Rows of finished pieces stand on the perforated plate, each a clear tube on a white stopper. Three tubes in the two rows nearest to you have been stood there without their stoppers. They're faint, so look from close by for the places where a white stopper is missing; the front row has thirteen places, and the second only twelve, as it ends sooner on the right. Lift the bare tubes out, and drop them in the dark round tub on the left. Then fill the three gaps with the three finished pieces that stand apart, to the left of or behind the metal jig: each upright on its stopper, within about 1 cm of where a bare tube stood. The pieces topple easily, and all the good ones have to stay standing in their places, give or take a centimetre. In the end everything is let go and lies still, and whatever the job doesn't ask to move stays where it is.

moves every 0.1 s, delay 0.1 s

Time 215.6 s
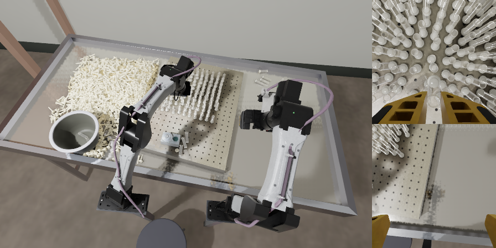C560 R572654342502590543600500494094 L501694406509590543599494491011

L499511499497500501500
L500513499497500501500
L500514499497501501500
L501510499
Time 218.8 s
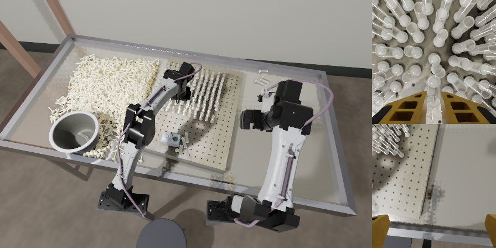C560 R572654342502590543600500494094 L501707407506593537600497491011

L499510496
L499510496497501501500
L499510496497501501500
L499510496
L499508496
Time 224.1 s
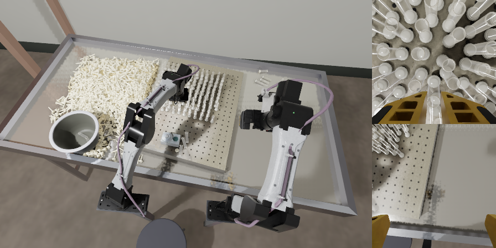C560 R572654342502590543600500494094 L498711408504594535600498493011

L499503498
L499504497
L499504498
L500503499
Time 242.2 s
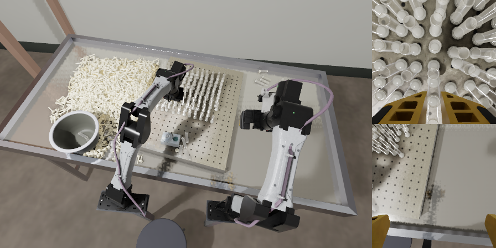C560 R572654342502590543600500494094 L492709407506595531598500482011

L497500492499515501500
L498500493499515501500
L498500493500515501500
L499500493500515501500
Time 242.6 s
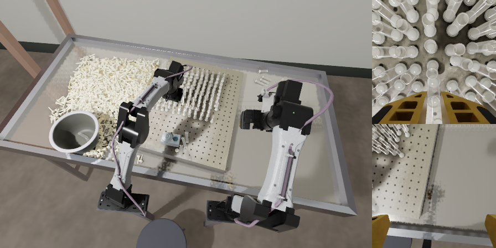C560 R572654342502590543600500494094 L492709407510595531595500470011

L499499492500515501500
L499499493500516501500
L498499492500516500500
L499500492500516500500
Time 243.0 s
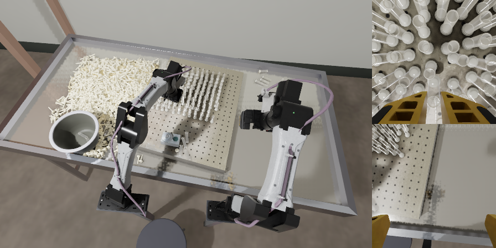C560 R572654342502590543600500494094 L492708406514594530591500458011

L499500492499515500500
L500500492500515500500
L500500493500515500500
L499500492500515501500
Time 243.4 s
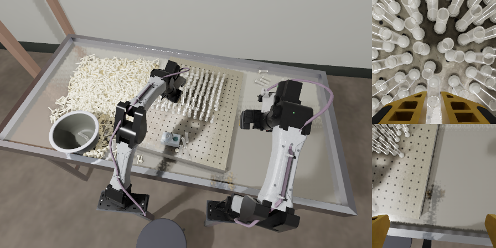C560 R572654342502590543600500494094 L492708406518594529585500447011

L499500492500516500500
L499500492500516500500
L500500492499516500500
L500500492499515500500
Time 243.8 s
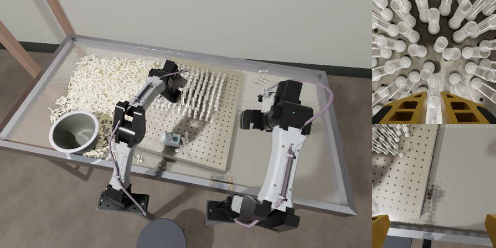C560 R572654342502590543600500494094 L492708406522594527577501436011

L500500492500515500500
L501499495501515500500
L501499494500512500500
L501499495499508499500
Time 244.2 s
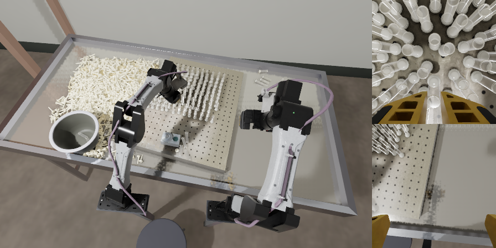C560 R572654342502590543600500494094 L491708405524594525569501428011

L501499495499506499500
L501499497500504499500
L501499497500503499500
L501499497
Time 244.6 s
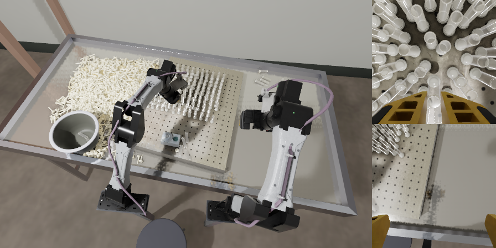C560 R572654342502590543600500494094 L491708405526594524566501425011

L501499497
L500500497
L500500498
L499500498
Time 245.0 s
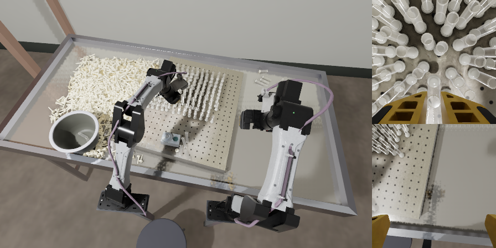C560 R572654342502590543600500494094 L492708405527593523564500424011

L499500498
L499500498
hold
hold
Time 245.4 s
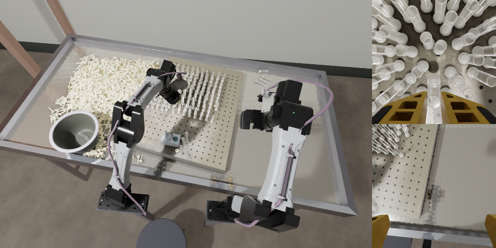C560 R572654342502590543600500494094 L492708404527594523564500423011

hold
L499503501
L498504502
L499506502499500501500
L499508501
L500509501
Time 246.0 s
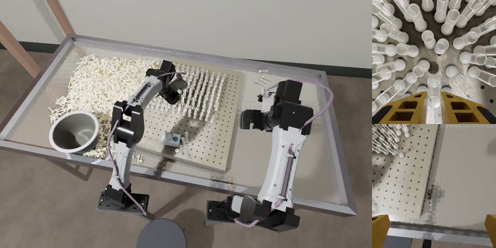C560 R572654342502590543600500494094 L491709404527594523565500424011

L500512501498500501500
L500513501
L500514501
L500514501497500501500
L500515501497500501500
L500516501497500501500
L500516501497500501500
L501516500497500501500
L501516500497500501500
L500516500497500502500
L501516500497500501500
L501514501497500501500
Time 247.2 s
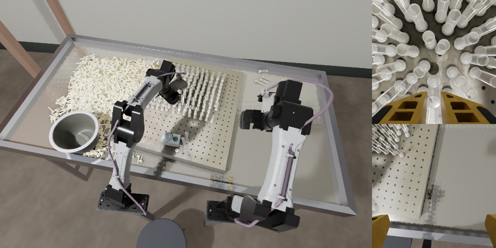C560 R572654342502590543600500494094 L491710405527594523565500424011

L501508501
L501501502
L501498501
L501498501
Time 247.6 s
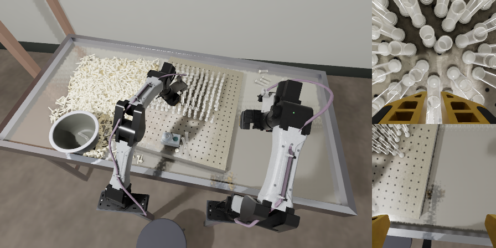C560 R572654342502590543600500494094 L491713405526594521565499424011

hold
hold
hold
hold
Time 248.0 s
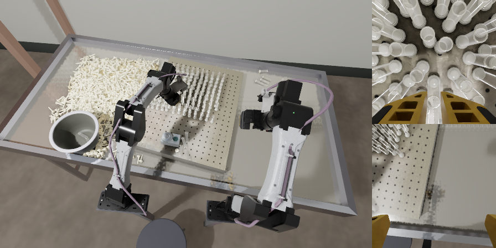C560 R572654342502590543600500494094 L491713405526594521565499424011

hold
hold
L500499500500500500511
L500499500500500500511
L500499500501500500507
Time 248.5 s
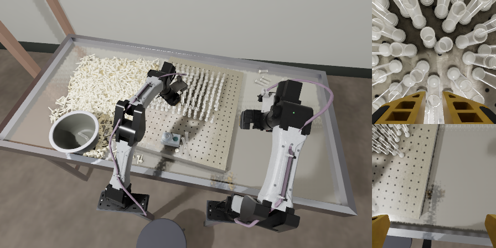C560 R572654342502590543600500494094 L491712405526594521565499424018

hold
hold
hold
L500497499
L500494499501500500500
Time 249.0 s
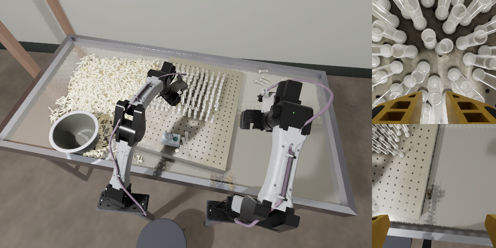C560 R572654342502590543600500494094 L492712405526594521565499424021

L500485499503500499500
L500477500505500499500
L496466496508500495500
L492455492512500492500
L485454484514499488500
L480460480514499485500
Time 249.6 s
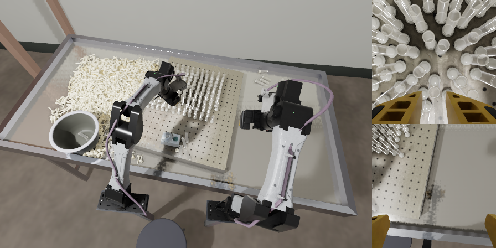C560 R572654342502590543600500494094 L491707404530591529565502424021

L475475473511499483500
L474486469509500482500
L475493467509501481500
L477493467509502481500
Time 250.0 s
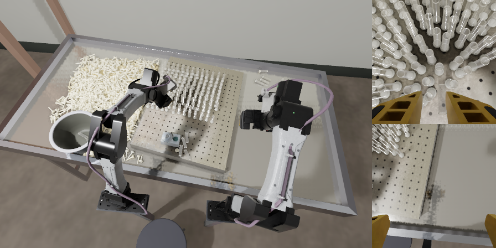C560 R572654342502590543600500494094 L482701398543578545568505426021

L483501471507502484500
L489509476505502487500
L494514480502502489500
L497509484500502493500
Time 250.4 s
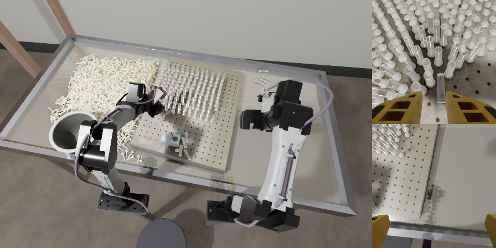C560 R572654342502590543600500494094 L476704392554566553568503427021

L499505490499501495500
L501503495501501496500
L500506495
L499510494
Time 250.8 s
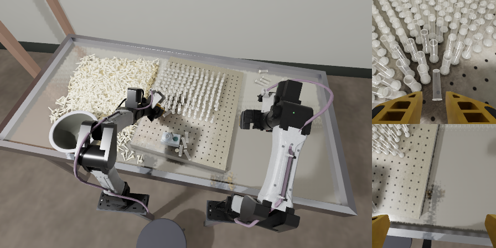C560 R572654342502590543600500494094 L476706390557563553567502426021

L498512494497500499500
L498514495497499499500
L498516495497499499500
L498517495497499499500
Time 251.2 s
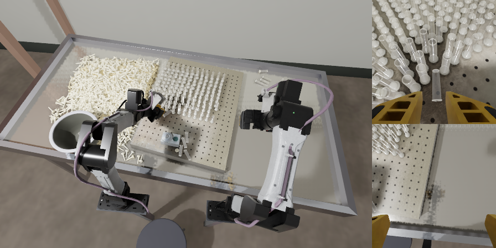C560 R572654342502590543600500494094 L476708390557562554567502426021

L498514495496500499500
L498511495496500499500
L498508495497500499500
L498507495
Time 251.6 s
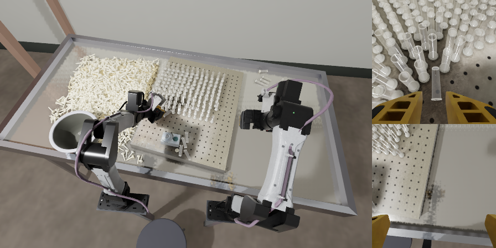C560 R572654342502590543600500494094 L476710390558562553567502426021

L498507495
L498507495
L498506496
L499504497
L500502498
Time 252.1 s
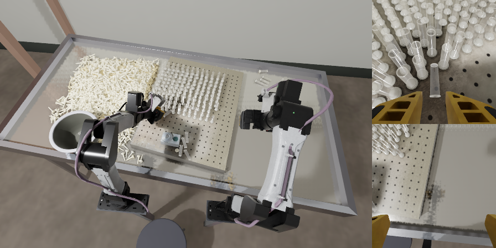C560 R572654342502590543600500494094 L476711389558563552567500426021

hold
hold
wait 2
L501502501500499500506
L502504502500499500506
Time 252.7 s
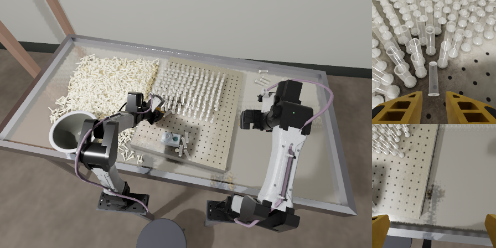C560 R572654342502590543600500494094 L476712389558563552567499426023

L504511504500498501500
L506515505
L505514503
L505513502499498502500
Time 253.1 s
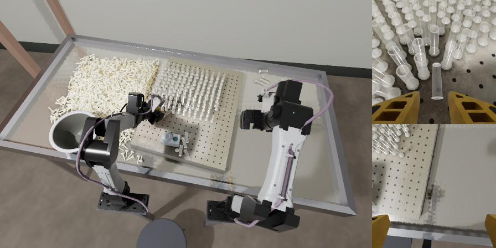C560 R572654342502590543600500494094 L476714390558562553568499427027

L506511502
L507511501
L505510500
L505510500
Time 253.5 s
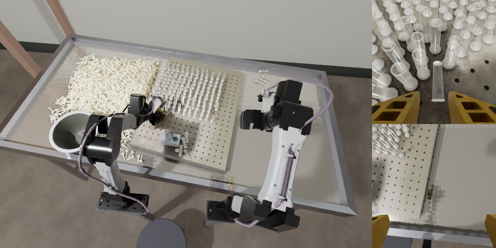C560 R572654342502590543600500494094 L477717391557562554569499428027

L505509501
L505511501
L505510500
L504507500
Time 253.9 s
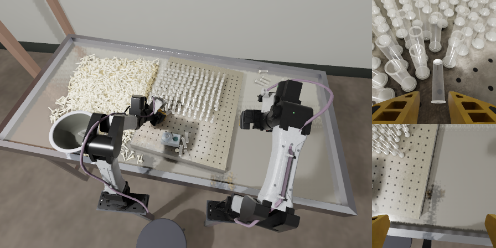C560 R572654342502590543600500494094 L477720391557562554569499428027

L504503500
L504502500
L504501500
L504501500
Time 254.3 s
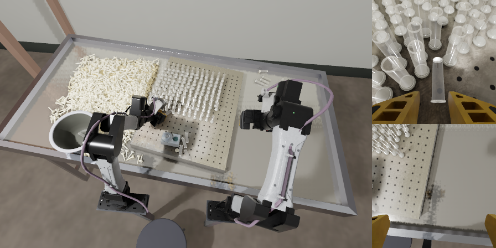C560 R572654342502590543600500494094 L477721391557562554569498428027

L503501500
hold
hold
hold
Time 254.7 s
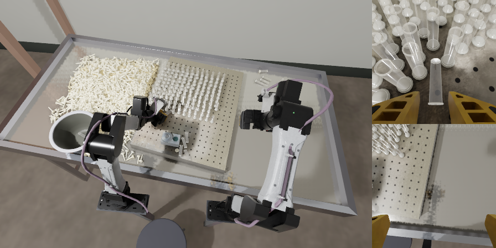C560 R572654342502590543600500494094 L478721391556563554569500428027

hold
hold
L501502499
L502504499499501500500
L502506498
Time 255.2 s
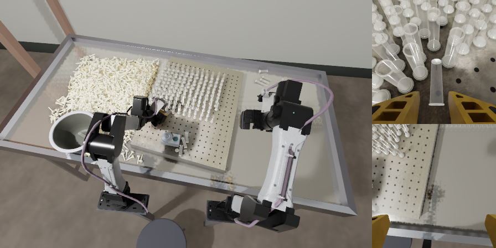C560 R572654342502590543600500494094 L478721392556563554570500428027

L501506498
L501505499499500501500
L501505500
L500505500499500500500
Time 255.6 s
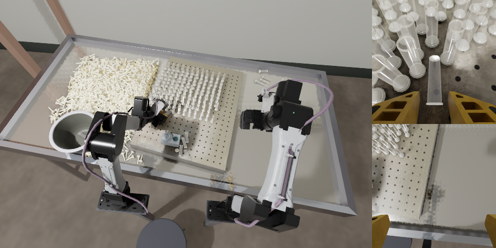C560 R572654342502590543600500494094 L479723391556564553569499428027

L499504500
L499503500
hold
L499502500
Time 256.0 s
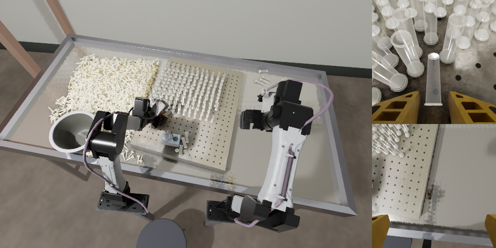C560 R572654342502590543600500494094 L479725391555565553569499428027

L499502500
L499502499
hold
hold
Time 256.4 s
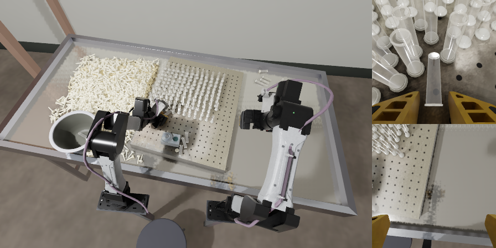C560 R572654342502590543600500494094 L479725391556564553569499428027

hold
L499500499499500500484
L499500499499500500484
L499500500499500500492
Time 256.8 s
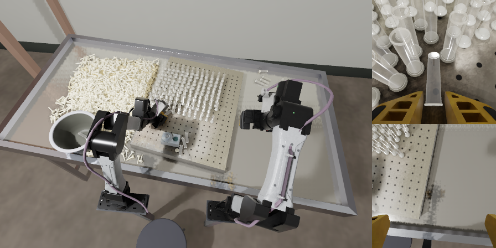C560 R572654342502590543600500494094 L479725391556565553569499428017

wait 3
L499498499500501500507
L498496498
L497494496
L495492494
